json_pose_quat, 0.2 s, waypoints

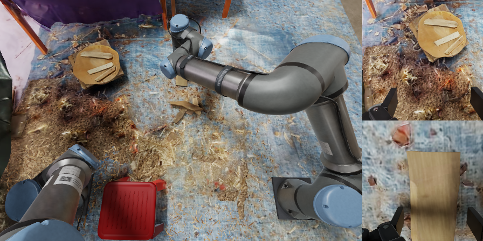R 642 9 30, -1 -3 -100, -3 -100 3, 78. L 370 542 472, 45 1 -89, 4 -100 1, 88. Camera 73 0 821, 33 1 -95, 2 -100 -1
{"right": {"position": [0.642, 0.009, 0.030], "rotation": [0.016, 1.000, -0.013, -0.003], "gripper": 0.078}, "left": {"position": [0.370, 0.542, 0.472], "rotation": [0.000, 0.973, 0.018, 0.232], "gripper": 0.088}}

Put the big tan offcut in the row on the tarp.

{"right": {"position": [0.643, 0.009, 0.044], "rotation": [0.016, 1.000, -0.013, -0.002], "gripper": 0.052}}
